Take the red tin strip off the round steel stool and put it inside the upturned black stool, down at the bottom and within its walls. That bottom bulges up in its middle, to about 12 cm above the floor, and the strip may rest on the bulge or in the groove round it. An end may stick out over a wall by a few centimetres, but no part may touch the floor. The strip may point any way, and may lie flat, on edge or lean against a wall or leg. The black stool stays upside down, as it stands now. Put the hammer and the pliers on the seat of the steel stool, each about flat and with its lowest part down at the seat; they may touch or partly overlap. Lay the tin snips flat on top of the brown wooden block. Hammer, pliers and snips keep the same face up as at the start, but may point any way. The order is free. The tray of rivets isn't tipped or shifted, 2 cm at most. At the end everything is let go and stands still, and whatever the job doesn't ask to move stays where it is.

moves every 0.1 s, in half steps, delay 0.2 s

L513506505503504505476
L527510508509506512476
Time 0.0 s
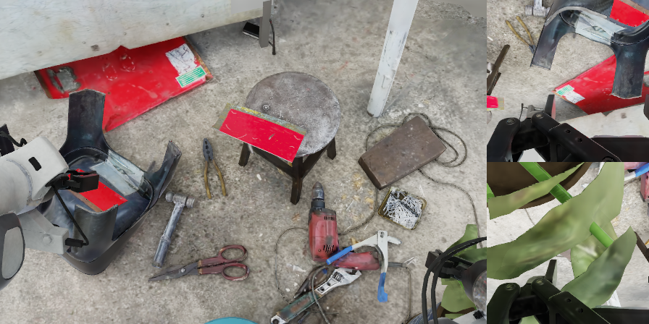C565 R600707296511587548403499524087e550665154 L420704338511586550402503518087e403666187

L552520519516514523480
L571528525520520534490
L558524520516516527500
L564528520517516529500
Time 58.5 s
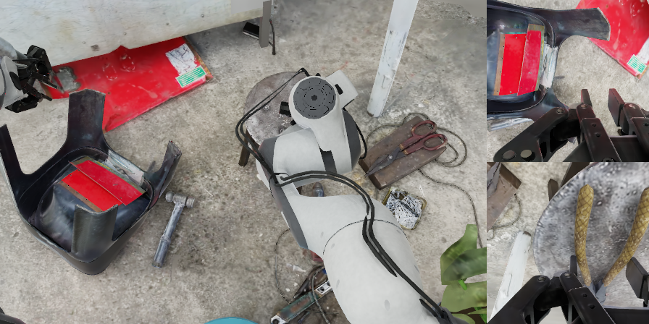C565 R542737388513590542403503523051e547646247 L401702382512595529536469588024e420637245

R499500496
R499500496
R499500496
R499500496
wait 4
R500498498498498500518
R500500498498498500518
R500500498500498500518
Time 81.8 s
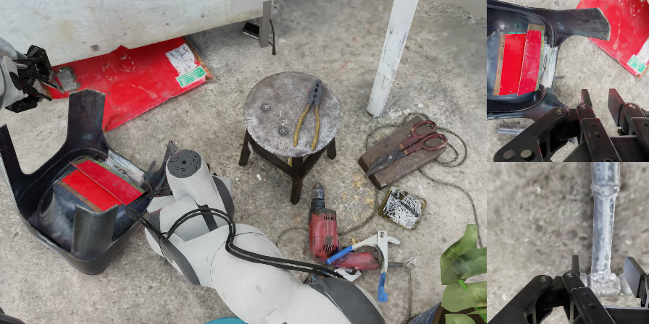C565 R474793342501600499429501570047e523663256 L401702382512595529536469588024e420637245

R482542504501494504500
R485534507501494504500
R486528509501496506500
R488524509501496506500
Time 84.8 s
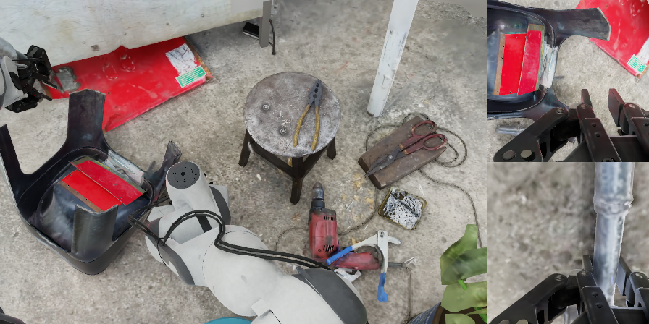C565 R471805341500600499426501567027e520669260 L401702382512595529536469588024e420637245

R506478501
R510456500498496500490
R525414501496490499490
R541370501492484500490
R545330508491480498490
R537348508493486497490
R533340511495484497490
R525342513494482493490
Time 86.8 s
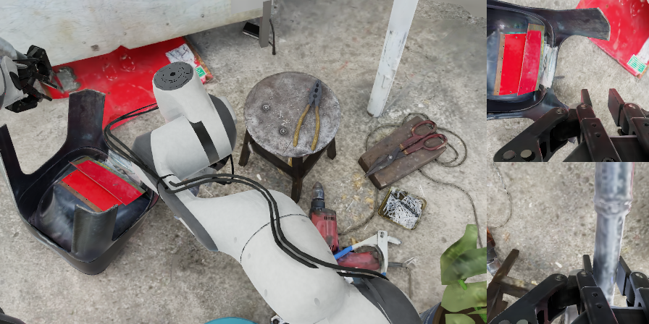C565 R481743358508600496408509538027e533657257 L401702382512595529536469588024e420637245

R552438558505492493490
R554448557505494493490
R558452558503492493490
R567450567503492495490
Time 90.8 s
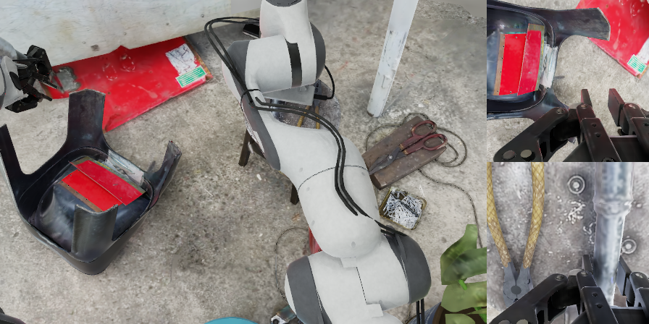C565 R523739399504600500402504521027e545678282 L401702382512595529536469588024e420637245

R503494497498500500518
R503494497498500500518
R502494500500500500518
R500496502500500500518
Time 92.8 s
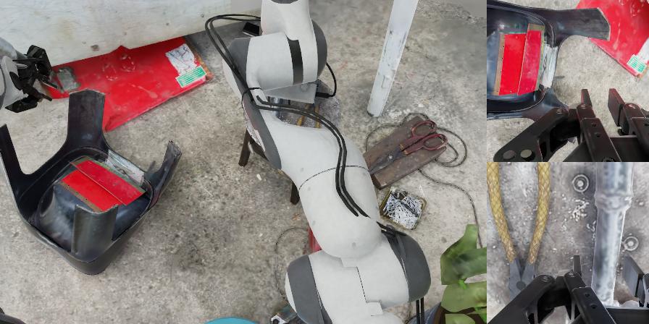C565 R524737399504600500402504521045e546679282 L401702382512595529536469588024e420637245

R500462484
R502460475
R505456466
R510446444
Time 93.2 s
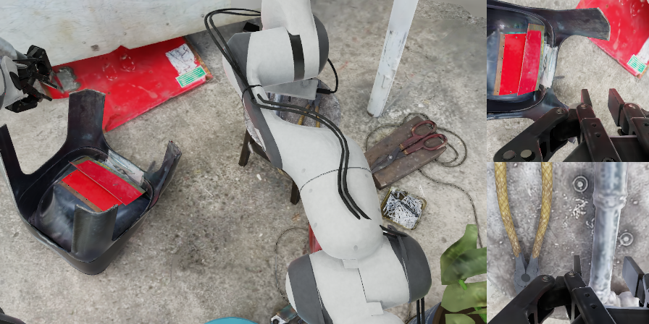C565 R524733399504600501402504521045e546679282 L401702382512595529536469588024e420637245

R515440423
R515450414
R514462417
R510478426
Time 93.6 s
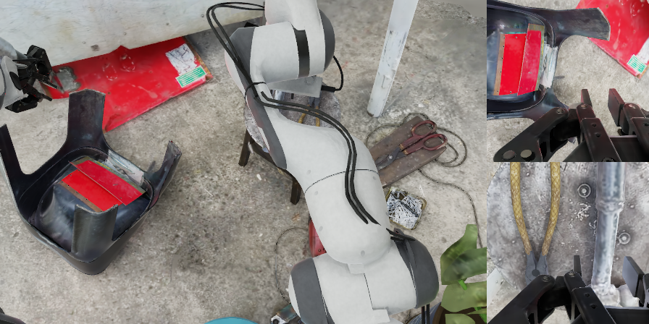C565 R525726396503600501402503521045e547674279 L401702382512595529536469588024e420637245

R510492438
R508500447
R510502453
R508500455
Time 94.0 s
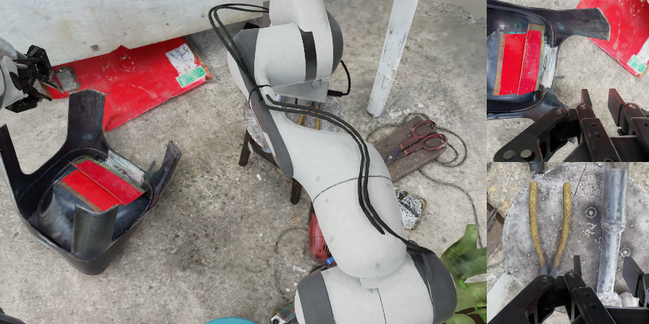C565 R526721389503600500402503521045e548665272 L401702382512595529536469588024e420637245

R509496457
R507496459
R507496466
R505498470
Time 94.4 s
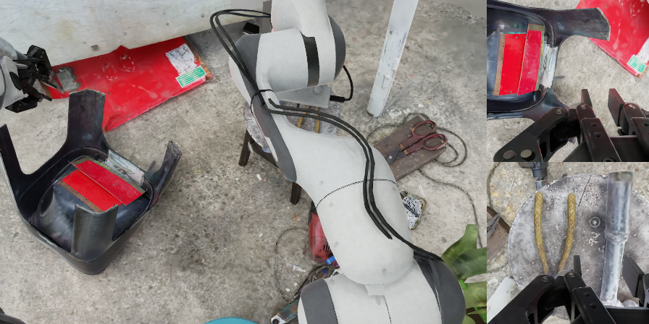C565 R527721386503600499402503521045e548661269 L401702382512595529536469588024e420637245

R505500476
R503502479
R504502481
R504502481
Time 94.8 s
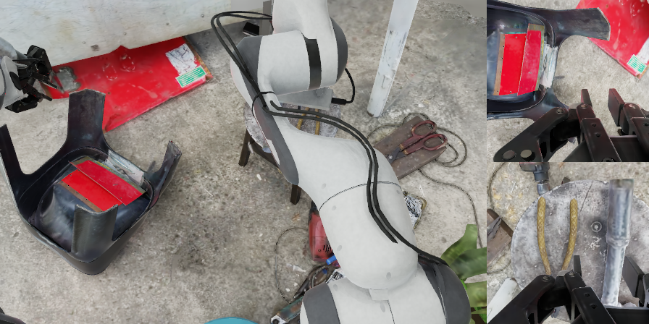C565 R527720384503600499402503521045e549659267 L401702382512595529536469588024e420637245

R503504479
R506510480
R507516484
R506518492
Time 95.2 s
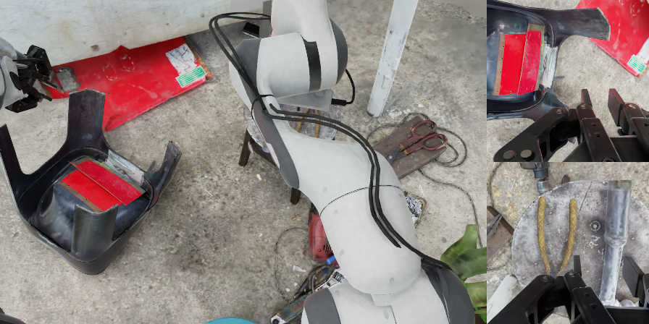C565 R527718383503600501402503520045e549658265 L401702382512595529536469588024e420637245

R504514499
R500508502
R499500504
R497498505
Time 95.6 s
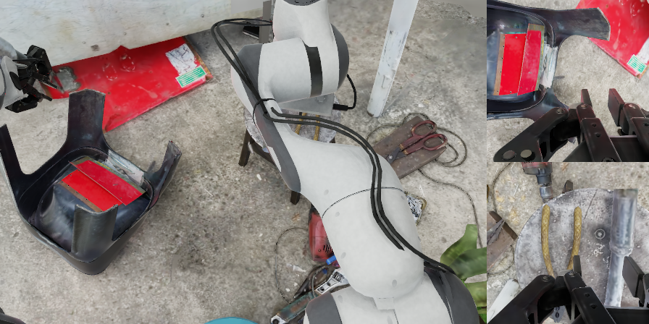C565 R528720381504600499402504521045e549656264 L401702382512595529536469588024e420637245

R497496505
R497496505
R499496504
R499496506
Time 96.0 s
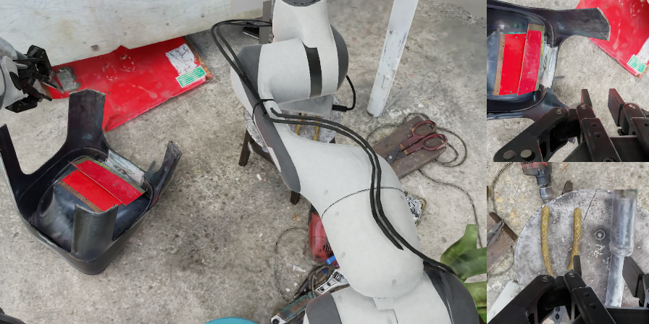C565 R528721381504600499402504521045e549656264 L401702382512595529536469588024e420637245

R499498504
R501498504
hold
hold
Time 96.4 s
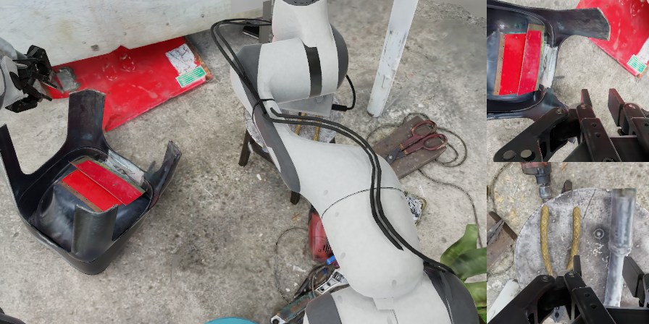C565 R527720381504600500402504521045e549656264 L401702382512595529536469588024e420637245

hold
R500504502
R500504502
hold
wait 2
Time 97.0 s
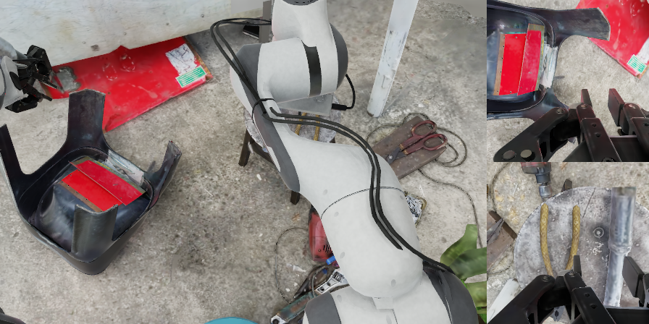C565 R527720382504600500402504521045e549657264 L401702382512595529536469588024e420637245

hold
hold
hold
hold
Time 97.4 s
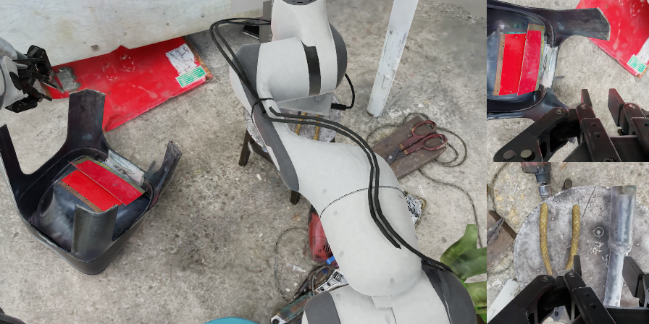C565 R527720382504600500402504521045e549657264 L401702382512595529536469588024e420637245

hold
hold
hold
hold
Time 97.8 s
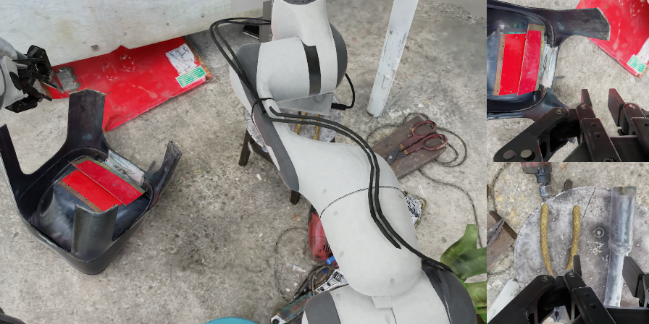C565 R528720382504600500402504521045e549657264 L401702382512595529536469588024e420637245

hold
hold
hold
hold
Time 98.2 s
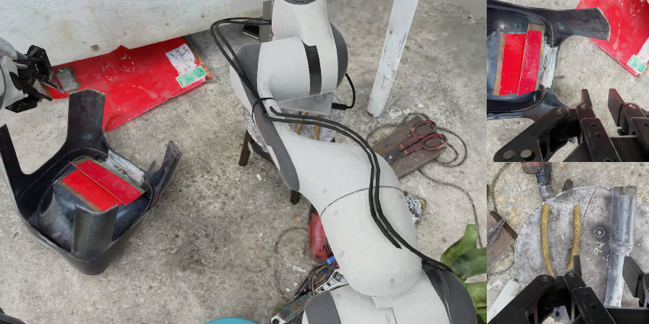C565 R528720382504600500402504521045e549657265 L401702382512595529536469588024e420637245

hold
hold
hold
hold
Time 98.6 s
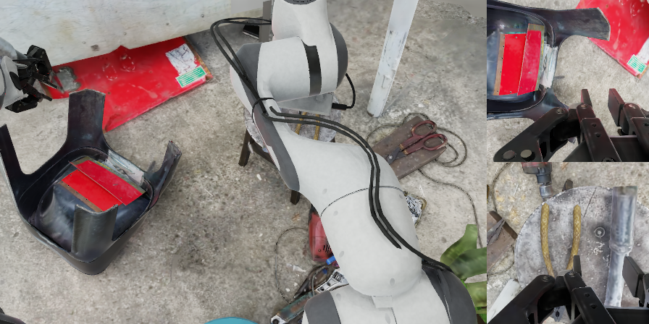C565 R528720382504600500402504521045e549657265 L401702382512595529536469588024e420637245

done
